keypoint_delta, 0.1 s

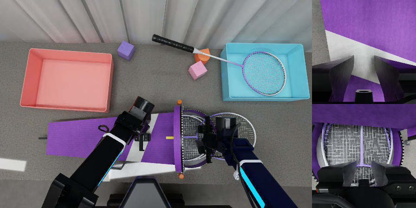R 192 813 9, -30 94 15, -3 -16 99, 31. L -7 807 44, 24 97 -1, -1 -1 -100, 31. Camera 897, 3 98 17, 100 -3 0

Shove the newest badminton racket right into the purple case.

R500500498502500494502500503 L502511501498500496498500505
